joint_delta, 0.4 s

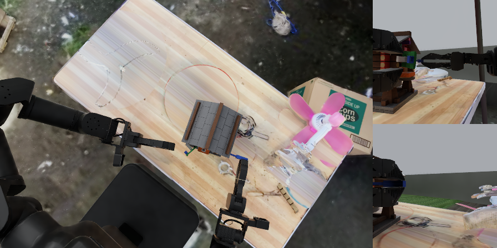R joints 23 -32 9 -118 -113 -1 8, 477 -177 132, 91 42 0, 1 -2 -100, 13. L joints -86 69 -137 -117 -35 2 42, 358 76 128, 48 -88 1, 1 -1 -100, 28. Camera 342 -12 985, 14 11 -98, 62 -78 0

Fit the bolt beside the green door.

R500518516493512492495487 L500500500500500500500499
